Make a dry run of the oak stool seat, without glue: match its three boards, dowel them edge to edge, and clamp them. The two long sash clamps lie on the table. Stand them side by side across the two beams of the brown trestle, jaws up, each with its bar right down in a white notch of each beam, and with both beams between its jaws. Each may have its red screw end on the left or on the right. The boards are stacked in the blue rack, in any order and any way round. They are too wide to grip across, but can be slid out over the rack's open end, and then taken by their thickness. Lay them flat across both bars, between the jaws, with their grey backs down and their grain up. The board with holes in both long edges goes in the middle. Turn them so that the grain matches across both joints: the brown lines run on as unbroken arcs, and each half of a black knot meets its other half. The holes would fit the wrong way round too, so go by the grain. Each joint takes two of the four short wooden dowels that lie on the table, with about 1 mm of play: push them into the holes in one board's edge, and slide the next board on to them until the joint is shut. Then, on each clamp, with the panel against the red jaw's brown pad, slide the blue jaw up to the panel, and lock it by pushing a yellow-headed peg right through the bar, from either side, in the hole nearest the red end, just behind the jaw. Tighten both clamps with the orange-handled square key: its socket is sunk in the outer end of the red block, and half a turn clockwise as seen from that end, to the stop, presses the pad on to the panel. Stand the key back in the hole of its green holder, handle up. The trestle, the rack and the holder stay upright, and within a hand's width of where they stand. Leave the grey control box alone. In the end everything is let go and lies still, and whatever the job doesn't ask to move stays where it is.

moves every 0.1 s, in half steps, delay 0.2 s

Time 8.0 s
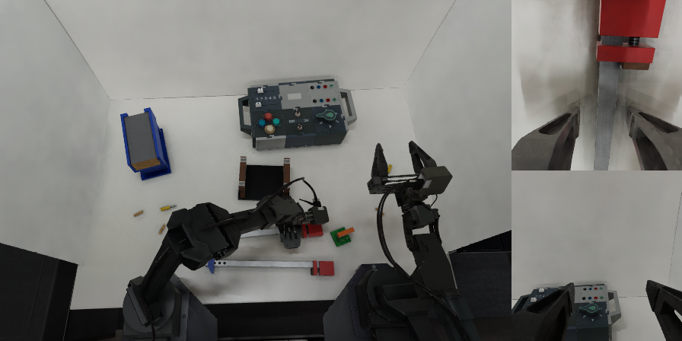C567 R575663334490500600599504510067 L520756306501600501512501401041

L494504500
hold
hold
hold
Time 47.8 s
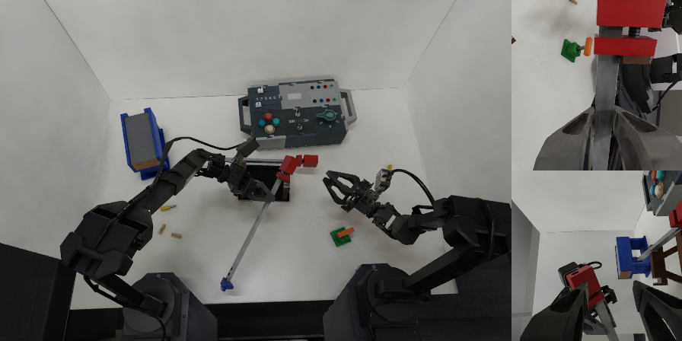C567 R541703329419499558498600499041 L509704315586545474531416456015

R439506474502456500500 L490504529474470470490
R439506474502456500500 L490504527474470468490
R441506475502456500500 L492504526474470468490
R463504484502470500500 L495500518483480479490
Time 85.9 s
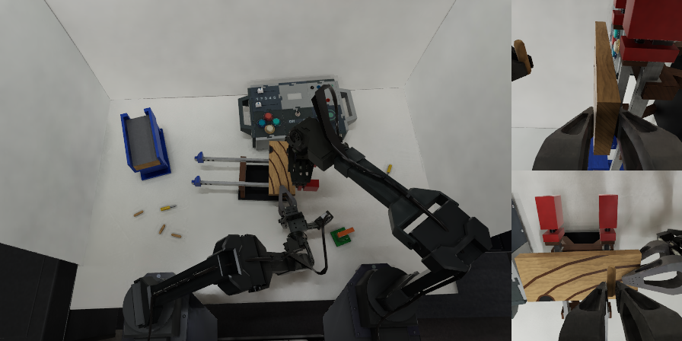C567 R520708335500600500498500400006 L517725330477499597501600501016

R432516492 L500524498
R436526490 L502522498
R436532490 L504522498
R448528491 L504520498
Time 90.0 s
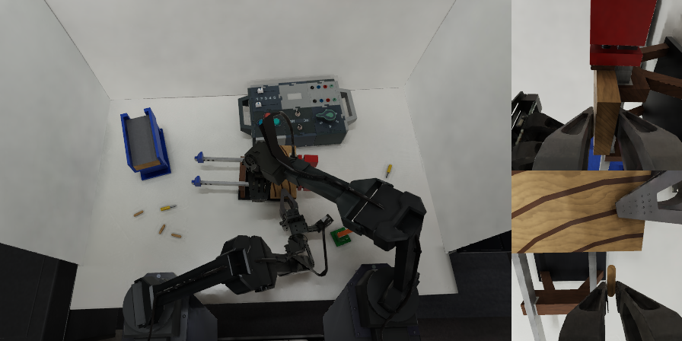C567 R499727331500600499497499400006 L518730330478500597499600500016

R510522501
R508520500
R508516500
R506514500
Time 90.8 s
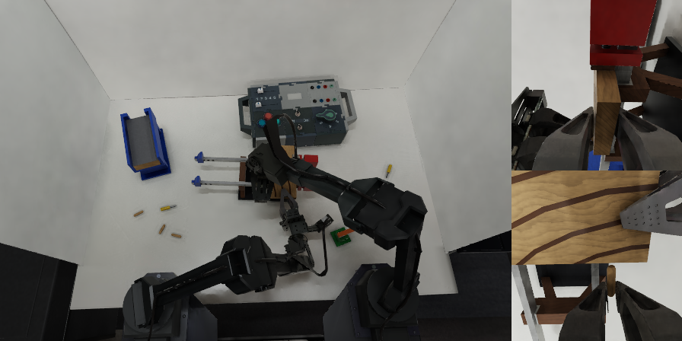C567 R501730332500600500497500400006 L518730330478500597499600500016

R506508500
R506506500
R508506500
R508504500
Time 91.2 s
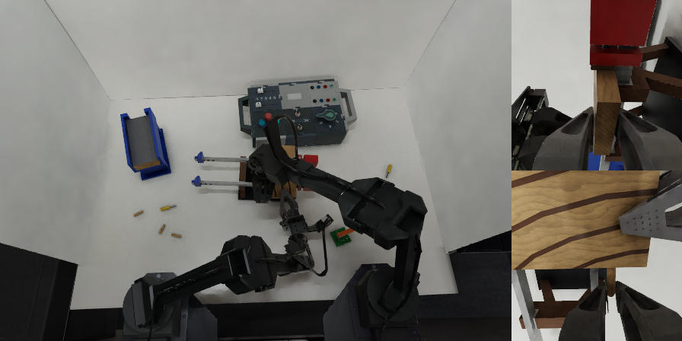C567 R502730332500600499497499400006 L518730330478500597499600500016

R506504500
hold
hold
hold
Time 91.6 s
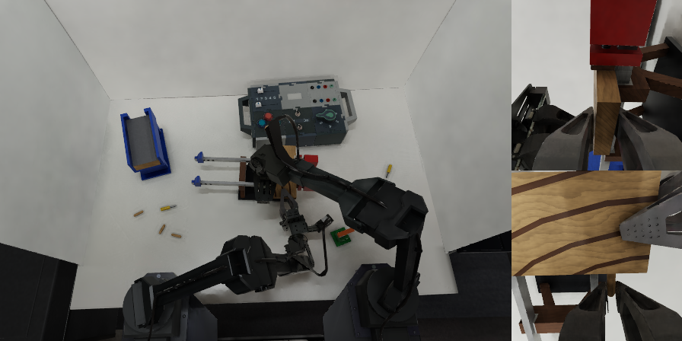C567 R503731331500600499497499400006 L518730330478500597499600500016

R506500502
R512500503
R512500501
R514500501
R516500501
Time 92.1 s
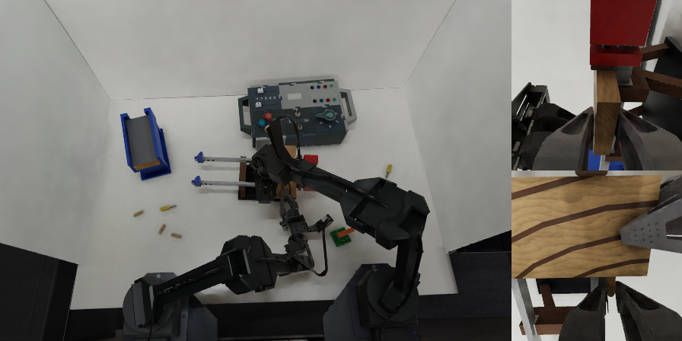C567 R504731332500600499497499400006 L518730330478500597499600500016

R512500503
R508500500
hold
hold
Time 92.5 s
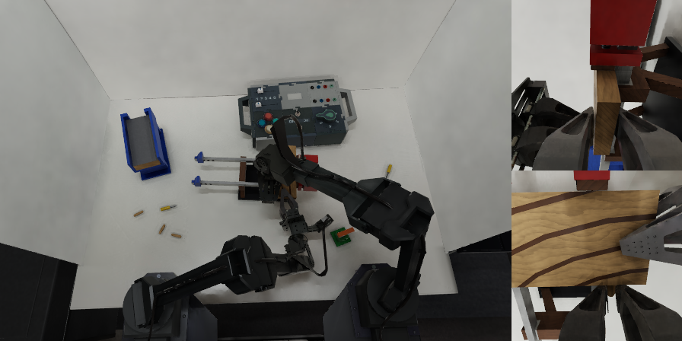C567 R506731332500600499497499400006 L518730330478500597499600500016

hold
R502502502502500500514
R502502502502500500510
R502500500500500500507
hold
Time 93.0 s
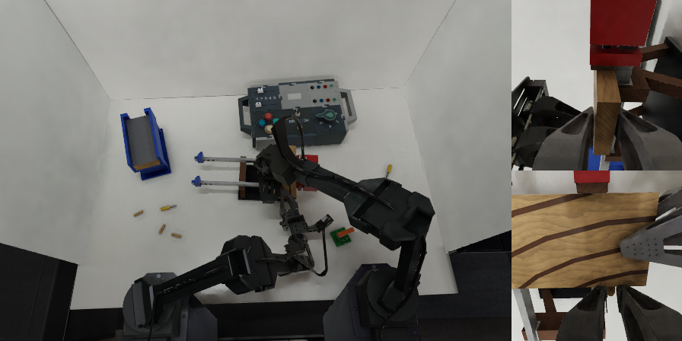C567 R506731332500600500497500400016 L518730330478500597499600500016

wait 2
R496472500
R496444500502498500500
R494434504506492500500
R492440506512484503500
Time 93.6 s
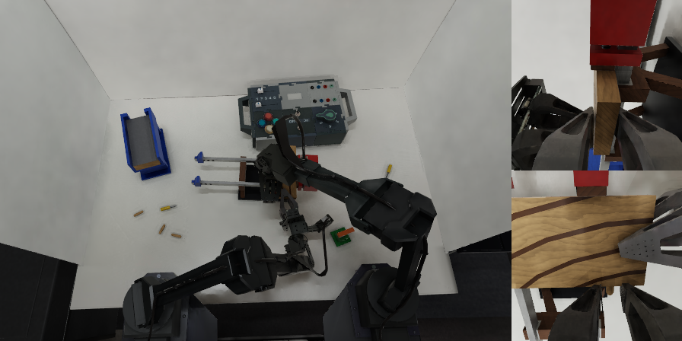C567 R507729331501600499497499400016 L518730330478500597499600500016

R490460503518474503540
R490476501524468503540
R494488500526462504537
R496494500526460504518
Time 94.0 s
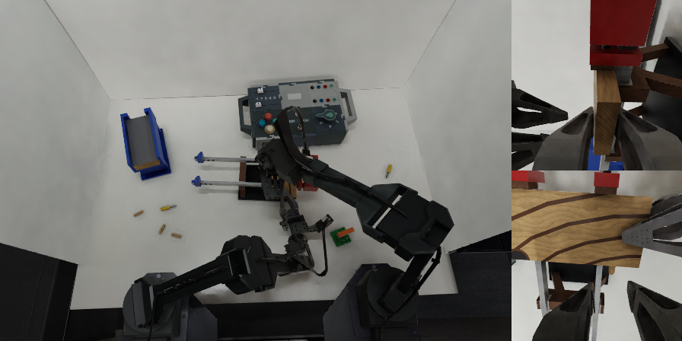C567 R507720332499600506507506400039 L518730330478500597499600500016

R498494500526460502507
R498492498526462502500
R496492500526460502500
R496490500526460502500
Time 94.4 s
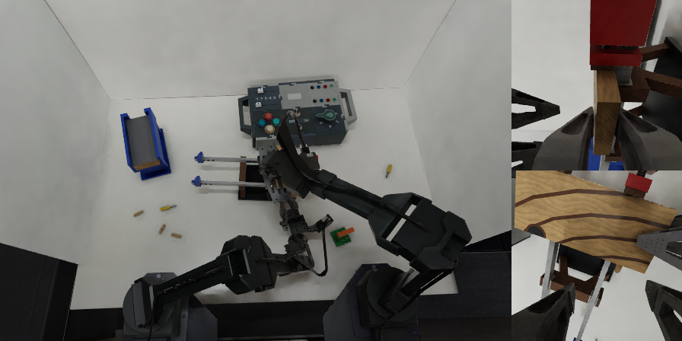C567 R507718333494598521529522407066 L518730330478500597499600500016

R496492500526460502500
R498490500528460500500
R498490498528460500500
R498490498526460500500
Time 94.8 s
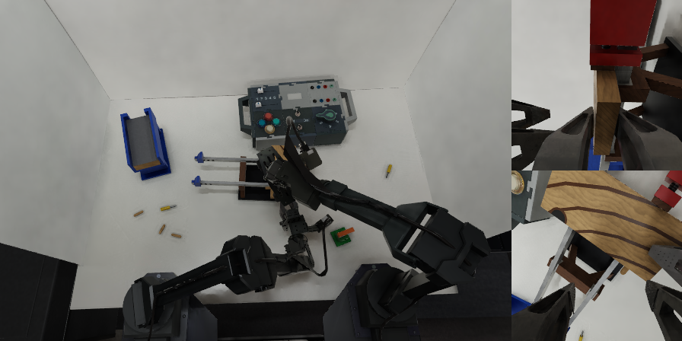C567 R508716334485592536552538423066 L518730330478500597499600500016

R498488500526458500500
R498486500528460500500
R500486502528462500500
R500486502528462498500
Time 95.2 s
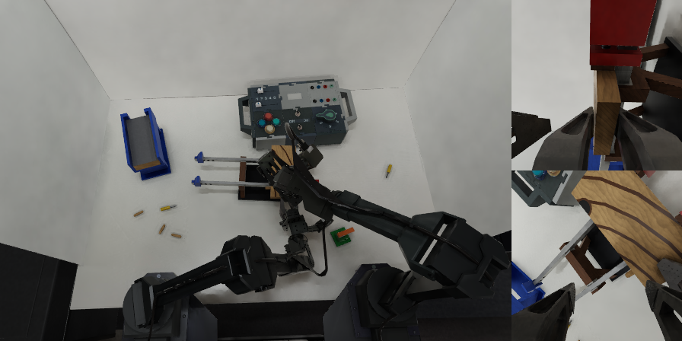C567 R508713334476586545566548442066 L518730330478500597499600500016

R504486504528462498500
R506484504528462498500
R506482504530464498500
R504480504530464498500
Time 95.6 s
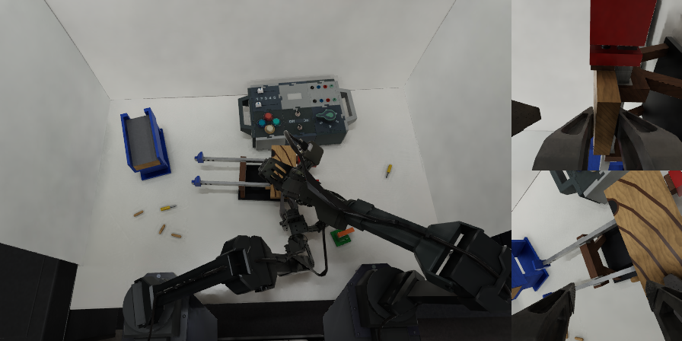C567 R509710334465577552577556469066 L518730330478500597499600500016

R504480502530464498500
R504480502530464498500
R506478502532466498500
R506476502532466496500
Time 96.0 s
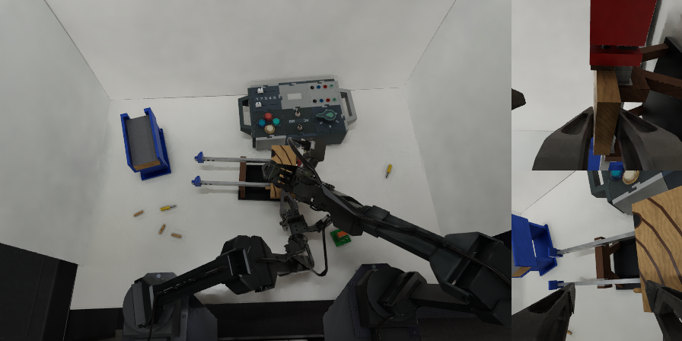C567 R510705335453567558580559497066 L518730330478500597499600500016

R510480505534468496500
R512482505534468496500
R523490509532474496500
R531496510530474494500
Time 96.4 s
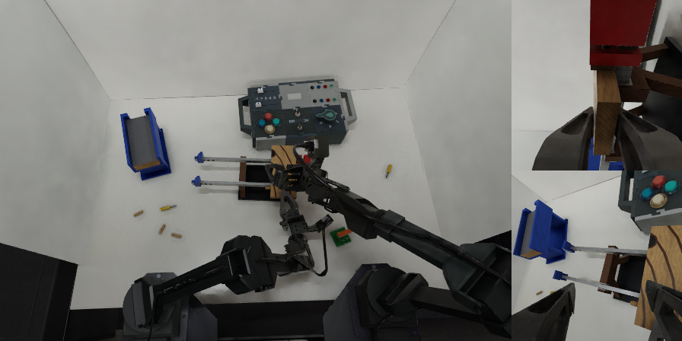C567 R512699335442556559580554527066 L518730330478500597499600500016

R543502513531474490500
R551508513533474488500
R557510515533474488500
R561510516533474488500
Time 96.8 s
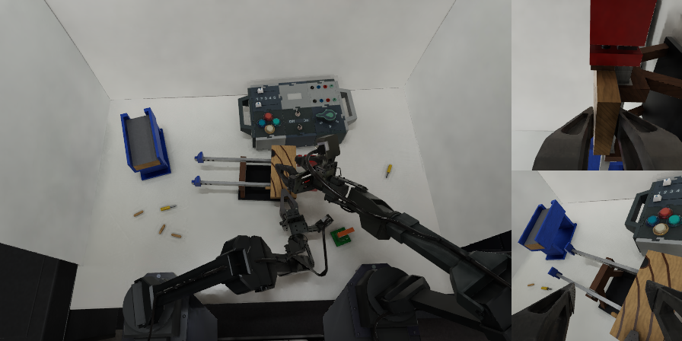C567 R519697338435546560576542550066 L518730330478500597499600500016

R569510518533476488500
R573514518531476488500
R547516511516484493500
R547522511514482495500
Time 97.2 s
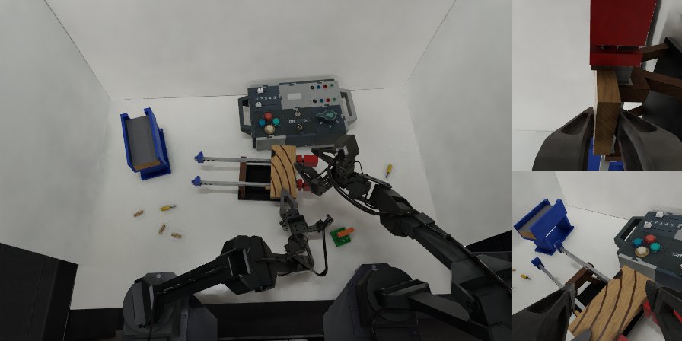C567 R531695341429537560569521569066 L518730330478500597499600500016

R553530511518476493500
R547522513512484499500
R537536514508480502500
R525558512506468504500
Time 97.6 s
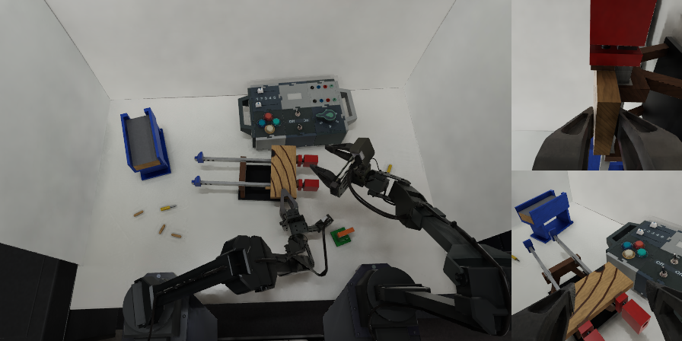C567 R541698343424533556561507579066 L518730330478500597499600500016

R525576510501462510500
R521582509499462516500
R510562503497472514500
R506562500499472518500
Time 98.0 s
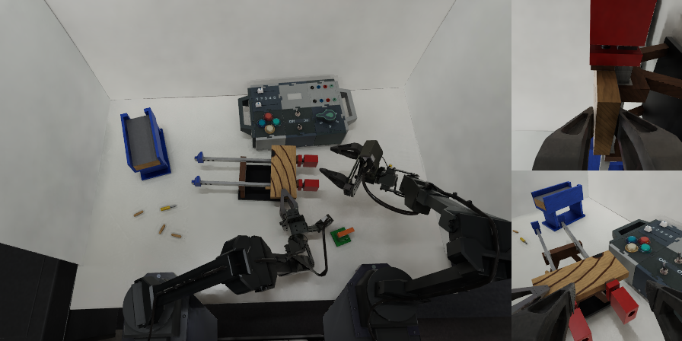C567 R546707345414529543545503589066 L518730330478500597499600500016

R508572502501468522500
R510556503499476518500
R510552503501480518500
R508552500503478518500
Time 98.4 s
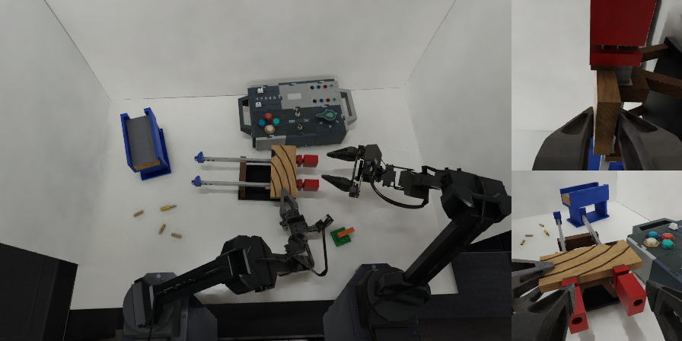C567 R548719345405519525526505596066 L518730330478500597499600500016

R508552500503480520500
R506536500501486514500
R504530498501488512500
R502528498501490512500
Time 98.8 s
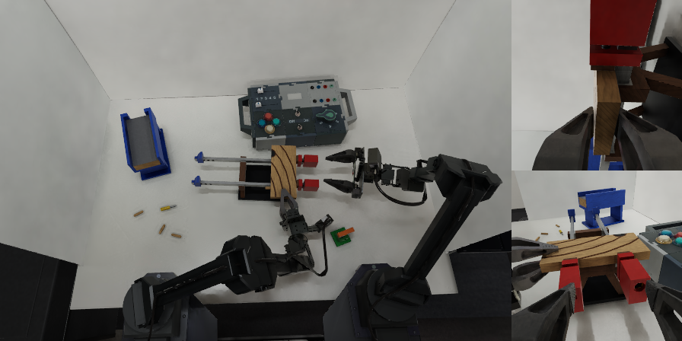C567 R549726345402511515516503599066 L518730330478500597499600500016

R504528498501490512500
R504526498501492510500
R502522498502492508500
R504520500502494508500
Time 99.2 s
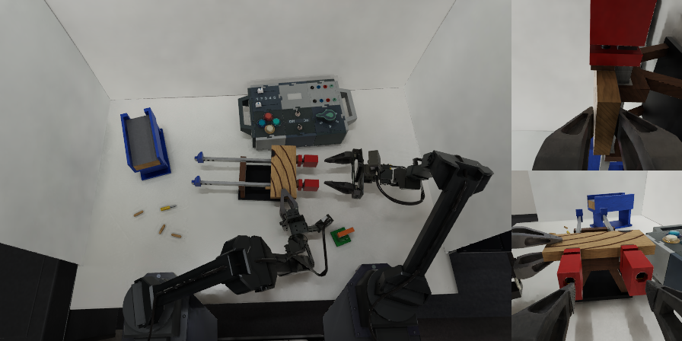C567 R550730346401506509509501600066 L518730330478500597499600500016

R502520498501494510500
R502520498499494510500
R502514498498496506500
R502510500
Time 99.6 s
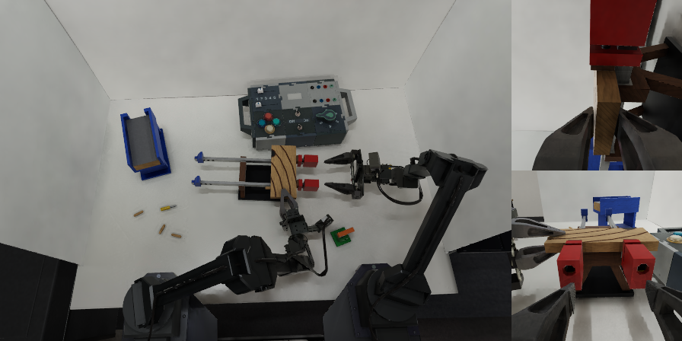C567 R550733346400502505505499600066 L518730330478500597499600500016

R500506498
R500504498
R500504498
R500504498
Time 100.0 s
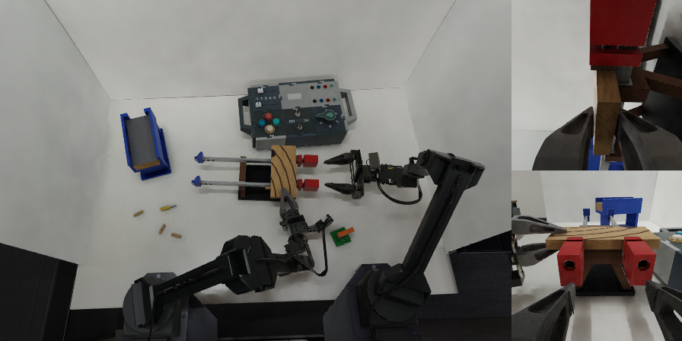C567 R550734346400501503503498600066 L518730330478500597499600500016

R500504498
hold
hold
hold
